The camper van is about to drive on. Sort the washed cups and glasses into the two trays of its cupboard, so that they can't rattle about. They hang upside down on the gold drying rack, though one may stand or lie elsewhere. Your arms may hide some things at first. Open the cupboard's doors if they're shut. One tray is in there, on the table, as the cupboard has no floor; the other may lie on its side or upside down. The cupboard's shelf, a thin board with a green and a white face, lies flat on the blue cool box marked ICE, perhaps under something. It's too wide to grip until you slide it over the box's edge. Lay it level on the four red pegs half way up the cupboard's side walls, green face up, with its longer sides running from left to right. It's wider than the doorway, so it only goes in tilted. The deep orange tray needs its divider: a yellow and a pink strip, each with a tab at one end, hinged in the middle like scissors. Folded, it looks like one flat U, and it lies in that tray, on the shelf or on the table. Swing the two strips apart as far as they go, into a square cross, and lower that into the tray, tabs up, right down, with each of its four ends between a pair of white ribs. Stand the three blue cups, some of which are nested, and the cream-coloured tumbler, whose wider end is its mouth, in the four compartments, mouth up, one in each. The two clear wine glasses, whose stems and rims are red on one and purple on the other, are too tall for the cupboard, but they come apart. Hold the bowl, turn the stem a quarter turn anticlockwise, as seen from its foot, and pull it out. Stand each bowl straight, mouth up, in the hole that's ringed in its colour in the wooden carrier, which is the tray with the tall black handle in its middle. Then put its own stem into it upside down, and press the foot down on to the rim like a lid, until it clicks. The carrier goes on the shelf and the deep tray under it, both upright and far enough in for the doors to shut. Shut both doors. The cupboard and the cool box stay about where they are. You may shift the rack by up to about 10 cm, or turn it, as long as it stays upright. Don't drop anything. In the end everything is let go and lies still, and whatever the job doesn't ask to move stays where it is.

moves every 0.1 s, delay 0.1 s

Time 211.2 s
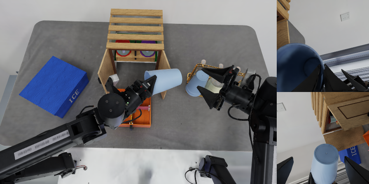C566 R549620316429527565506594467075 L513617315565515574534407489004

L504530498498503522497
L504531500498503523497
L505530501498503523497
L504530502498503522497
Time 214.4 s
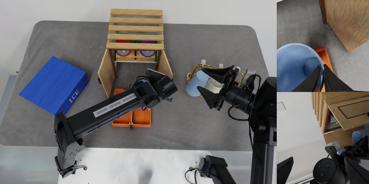C566 R548620316429527565507594468075 L513671328506584554594512470004

L498501501
hold
hold
hold
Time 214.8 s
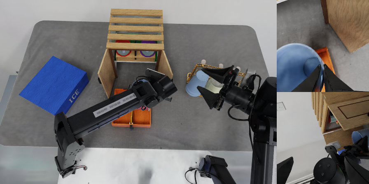C566 R548620316429527565507594468075 L512671329505584554595513470004

R501505503499501496500 L501507500499500501497
R501509505498502492500 L502513499
R503516509497504487500 L502521499499500502497
R505521512497506484500 L503526499
R507524513496506482500 L503526499
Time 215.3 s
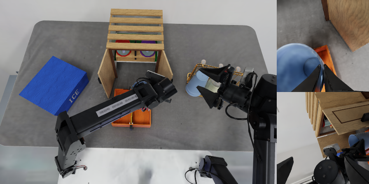C566 R549625319435538565518592464075 L512678329503585553594515470004

R508524514496506481500 L504524499
R509523513496506480500 L504517500
R510523513495507480500 L503513500
R511523513495507480500 L503509500
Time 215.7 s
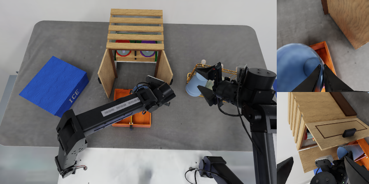C566 R550632323448554566534584458075 L512685328503585553594515470004

R512522512495506480500 L502507500
R512521512495506479500 L502504500
R512521512495506479500 L501502499
R513521511495506479500 L501502499499500500514
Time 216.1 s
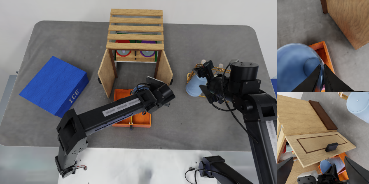C566 R553640328467570564551570450075 L513686329503584554594515470004

R513520511495506479500 L501502499499500500512
R513519511495506479500 L501495494499500500508
R513519510495506479500 L500488489
R514518510495506479500 L496483479
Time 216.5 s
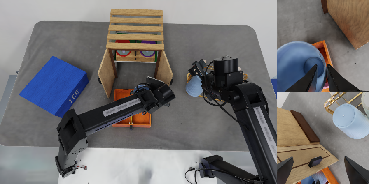C566 R556648332489580560564552443075 L513686328503585553594515470015

R514518510495505479500 L491479473
R514517509496505480500 L485484468
R512515507496505482500 L482492468
R510510506497505486500 L485496474
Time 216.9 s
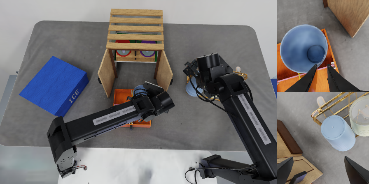C566 R560655336513583553572529437075 L508679316503585553594515470015

R510509506497504486500 L487498479
R510509505497504486500 L488499482
R510510504497504486500 L490499484
R508506502498504490500 L493499489
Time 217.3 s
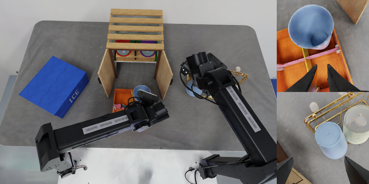C566 R562659338527583549573515434075 L504679309503585553594515470015

R508506503499504490500 L496499495
R508506504499504489500 L498499498
R508507504498504489500 L499499499
R507506503498503490500 L499499498
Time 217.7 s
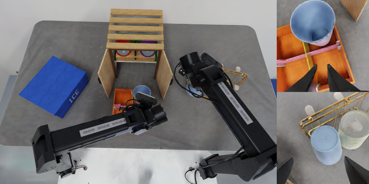C566 R563661339536581547573507432075 L503679309503585553594515470015

R508505502499503491500 L499499498
R507506502499503490500 L499499499
R507505502499503491500
R505503501499503494500
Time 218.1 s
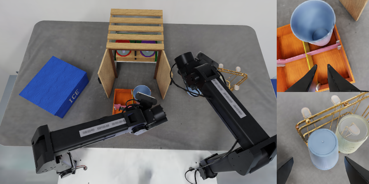C566 R565664341545578544573497431075 L503679308503585553594515471015

R505500500500503496500
R504499499500502497500
R504500499500502497500
R504500499500502497500
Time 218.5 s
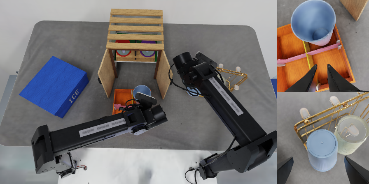C566 R565664341546578543572496431075 L503679308503585553594515470015

R503500499500502497500
R502500499
hold
hold
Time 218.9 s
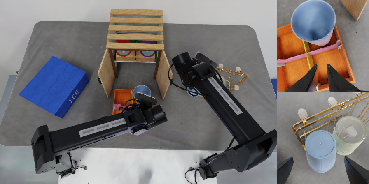C566 R566664340548576543571495430075 L503679308503585553594515470015

hold
hold
R503504503 L501495501500500497500
R506508506499500501500 L502491502500499493500
R510513510 L505486504501498487500
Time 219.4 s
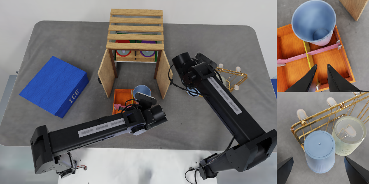C566 R567665341549576542570494429075 L502678308505584553595513471015

R509516512498499502500 L507483505501497483500
R507517512498498502500 L508480506501496480500
R506516511499498502500 L508478506501496479500
R505513509 L508477506501496479500
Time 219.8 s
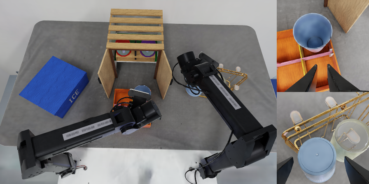C566 R571670344549577540570493428075 L504671310519581555597494475015

R503510508 L508476506501497479500
R500506505 L507476506501497478505
R499503503 L507475506502497478505
R498501502500499502460 L506473506502497478500
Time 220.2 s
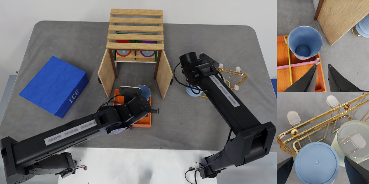C566 R573673346549577541570494429075 L505662312537573558593470479018

R498501501500499501461 L505472505502497478500
R498502501500499501475 L503472505502498478500
R498501501500499501475 L502471504502498478500
R498495500499499501475 L501470504502499478505
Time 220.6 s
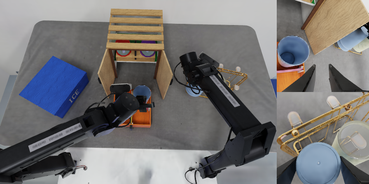C566 R573673346548577541570494429061 L505653314551560561583447483019

R499488500 L500470503502499478505
R500476499 L498470503502499478500
R501468498 L497469502502500478500
R501460496 L496468502503500478500
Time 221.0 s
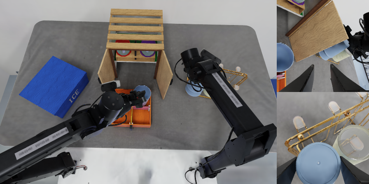C566 R572667347547578541571495429061 L503643315563544564567427484024

R501456495499500500490 L495468502504500478500
R498458492500499504490 L495468503504500478500
R495462489500499507490 L496466504503501478500
R491468487501499512490 L497465505503501478500
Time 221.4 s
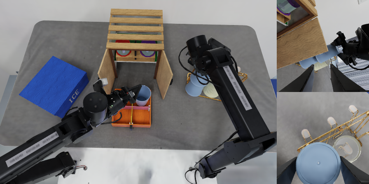C566 R571650346543579543572499430061 L500633316570524567546413483024

R488471486503499515490 L498464505504501478500
R485473486503500518490 L500465506504501479500
R484472486504500520490 L502466507504501480500
R484473486504500520490 L503472507503502483500
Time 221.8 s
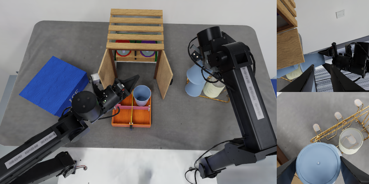C566 R565637341524584548571519432061 L499620320573501568519404480024

R483473486503499521490 L504477506503502486500
R482475488503499521490 L503485503502502492500
R481479489502499521490 L502492500502502496500
R481482492501499521490 L502495499
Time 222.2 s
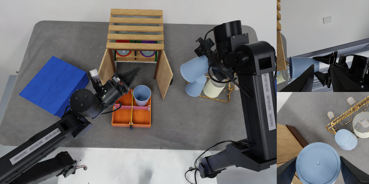C566 R559627337500585552564540434061 L500615322573492568508403479024

R482484494501498521490 L502496499
R484487496500498521490 L502498499
R485487497500497521490 L502497499
R484488498500496521490 L501498499
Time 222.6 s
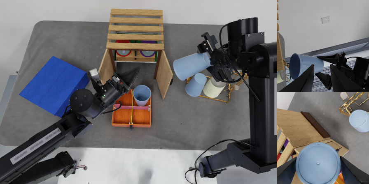C566 R554623336480583552553554435061 L500615321573491568508403478024

R482490500499496521490
R477494501498496521490
R473498501497496521490
R469499500496496521490
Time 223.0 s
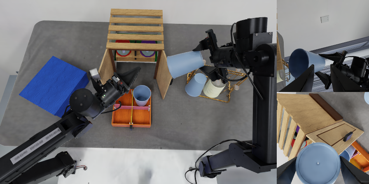C566 R547621336457577548540564434061 L500614321574490567507403478024

R468498500497496520490
R476496500499497514490
R480495501499498511490
R481495500499498510490
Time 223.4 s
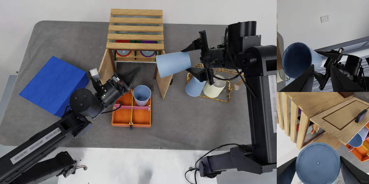C566 R537623336440568542528567432061 L500614321574490567507403478024

R481495499499498510490
R484495499499498509490
R489494500500499507490
R491495499500499505490
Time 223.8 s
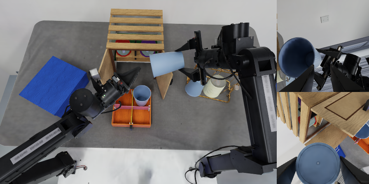C566 R532623336434564539523567430061 L500614321574490567507403478024

R491495499500499505490
R490495499500498506490
R489494499500498506490
R489494499500498506490
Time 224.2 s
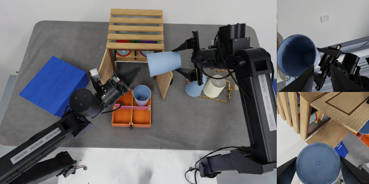C566 R529623336430561538520567429061 L500614321574490567507403478024

R493495499501499504490
R496495499
R498494499
R498495500
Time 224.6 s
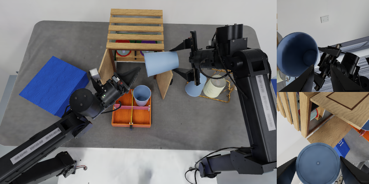C566 R527623336428559537519567428061 L500614321574490567507403478024

R499495500
R499495500
R499496499
R499498499
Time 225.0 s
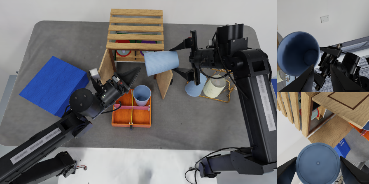C566 R527622336428558537519568429061 L500614321574490567507403478024

hold
hold
hold
L503500505
L507500510500501499500
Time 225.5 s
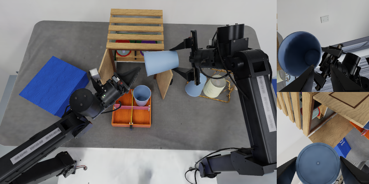C566 R527622336428558537518568429061 L500614322574490567507403478024

L511499514
L513498515500502499500
L514497514
L514497513500502498500
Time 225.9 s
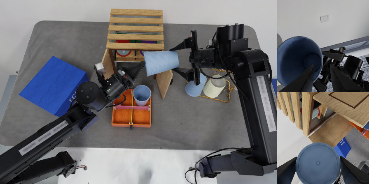C566 R527622336428558537518568429061 L505614327574489566507403477024

L512498511
L509498508
L505498504499500499476
L502499502499500499476
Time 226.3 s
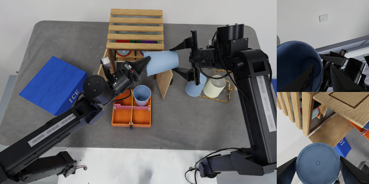C566 R527622336428558537518568429061 L508613331575488565505403476011

L502501501499500500490
hold
hold
hold
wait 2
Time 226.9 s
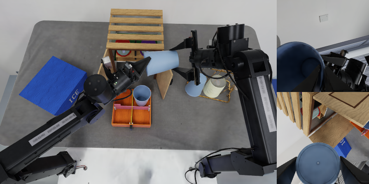C566 R527622336428558538518568429061 L509613331575489565506403476005

hold
hold
R499500500500499500515
R499500500500499500515
R499500500500499500512
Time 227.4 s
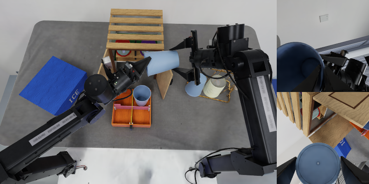C566 R527622336427558537519569430073 L509613331575489565505403478005

hold
hold
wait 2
R507496497 L495503501501500502496
R512491494 L490506502501499503496
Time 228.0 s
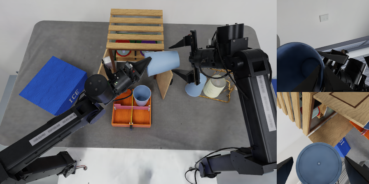C566 R527622336427558537519569430075 L509614331575489565505403477005

R516492492500500498500 L488513504501499508496
R518496491501500495500 L488518505501499512496
R518508494501501490500 L490525507501498516496
R518516497501501485500 L493529509501498519496
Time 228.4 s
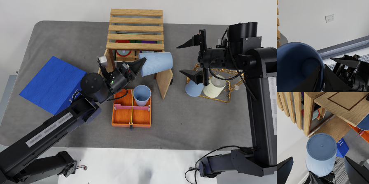C566 R534620333431561538521568430075 L504619333575498567518405476005

R518524501502501481500 L496531508501498521496
R517529503503502479500 L499530507502498521496
R516531504503502478500 L500527506502498521496
R517528505503502478500 L501525504502499521496
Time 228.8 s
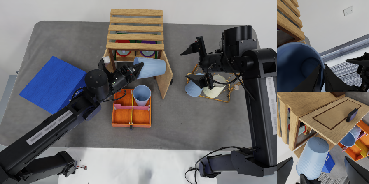C566 R539629333446574539534562429075 L504629335573514567540412475005

R518527506503501478500 L500524502502499521496
R518526506503501478500 L499525501501499522496
R519525507504501478500 L496524500501500522496
R519524507504501478500 L494523499501501522496
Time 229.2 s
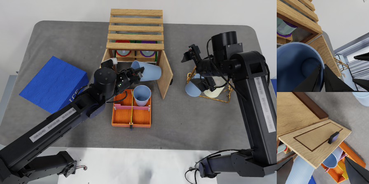C566 R545641334471587540551550430075 L504639336566533568564428473005

R520523507503502478500 L492522499501501521496
R520522507503502478500 L490520498502502521496
R520522508503501477500 L487518497501503521496
R520521508503501477500 L486517496501503522496
